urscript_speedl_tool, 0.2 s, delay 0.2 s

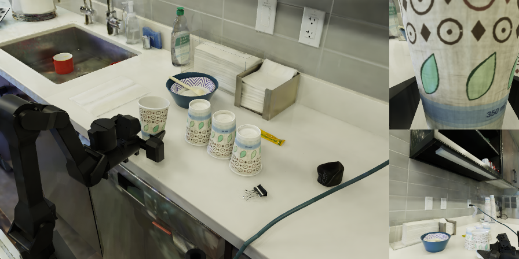R -118 609 876, 59 4 81, 81 0 -59, 68. Camera 659, 0 57 82, 100 0 0

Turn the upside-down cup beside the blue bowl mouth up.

speedl(in_tool([-0.009, 0.000, -0.001, 0.00, 0.05, -0.03]), a=5)
rq_move(0)
